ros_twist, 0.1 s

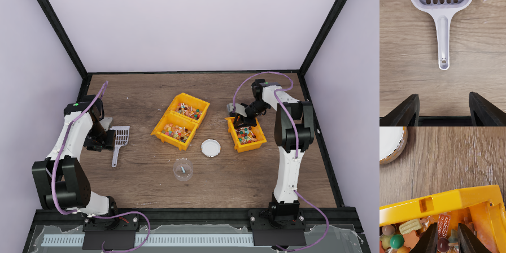R 397 -196 45, -8 51 -86, 100 2 -8, 18. L 240 332 135, -2 0 -100, 0 -100 0, 45. Camera -167 4 965, 52 1 -86, -1 -100 -1

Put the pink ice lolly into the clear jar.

right_twist: {linear: {x: -0.001, y: -0.004, z: -0.002}, angular: {x: 0.00, y: 0.00, z: 0.00}}
right_gripper: {position: 0.019}
left_twist: {linear: {x: 0.000, y: 0.000, z: 0.000}, angular: {x: 0.00, y: 0.00, z: 0.00}}
left_gripper: {position: 0.045}
